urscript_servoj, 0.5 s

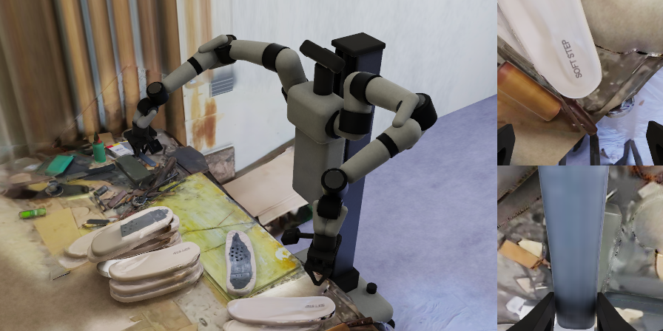R joints -66 69 -72 -81 -14 -4 -64, 483 -445 111, 5 -18 -98, 98 18 1, 26. L joints -108 81 -113 -101 33 39 -55, 326 414 170, -1 -1 -100, -77 -63 1, 89. Torso joints 464. Base. Camera 1057 1251 1250, -43 -71 -56, -85 52 0
servoj([-1.1566, 1.2059, -1.2513, -1.4209, -0.2414, -0.0641, -1.1210]) # right
rq_move(182) # right
servoj([-1.8846, 1.4116, -1.9658, -1.7663, 0.5843, 0.6870, -0.9667]) # left
rq_move(2) # left
set_torso([0.464])
set_base([0.000, 0.000, 0.0000])

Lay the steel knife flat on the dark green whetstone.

servoj([-1.0135, 1.0878, -1.1506, -1.1904, -0.2842, -0.1054, -1.0805]) # right
rq_move(255) # right
servoj([-1.7571, 1.4058, -1.9088, -1.7261, 0.8179, 0.8294, -0.7396]) # left
set_base([0.000, 0.000, -0.0003])
